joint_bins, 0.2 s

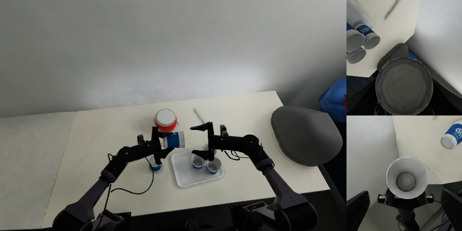R joints 3 72 -53 78 55 34, 267 -67 330, 33 88 -35, -68 -4 -73, 99. L joints -31 72 -55 -63 32 -52, 281 39 307, 46 -78 -42, 69 1 72, 63. Camera -104 32 1067, 56 -2 -83, -5 -100 -2

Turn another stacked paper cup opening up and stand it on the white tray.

128 128 128 128 128 128 255 128 128 128 128 128 127 131
